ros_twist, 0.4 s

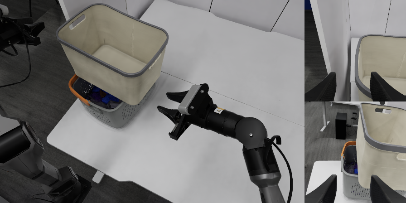R 294 73 430, 13 93 -35, 99 -12 7, 39. L 343 551 480, 96 -1 -28, -1 -100 -2, 39. Camera 5 -28 942, 46 23 -86, 45 -89 0

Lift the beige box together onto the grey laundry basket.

right_twist: {linear: {x: 0.000, y: 0.000, z: 0.000}, angular: {x: 0.00, y: 0.00, z: 0.00}}
right_gripper: {position: 0.040}
left_twist: {linear: {x: -0.024, y: 0.002, z: 0.006}, angular: {x: -0.01, y: -0.05, z: 0.00}}
left_gripper: {position: 0.040}
